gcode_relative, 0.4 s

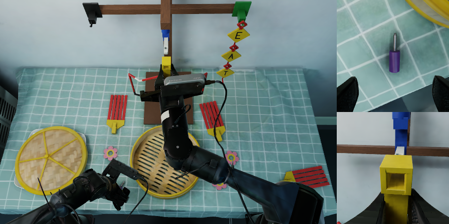R 358 0 419, 99 11 -7, 11 -99 0, 18. L 112 185 74, 7 -3 -100, -47 -88 -1, 74. Camera 0 -10 949, 41 1 -91, 0 -100 -1

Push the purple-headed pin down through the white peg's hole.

T1 G91 G1 X2.6 Y1.0 Z-0.1 A0.0 B-0.2 C-0.6 S4.4
T2 G91 G1 X0.0 Y0.0 Z0.0 A0.0 B0.0 C0.0 S73.9
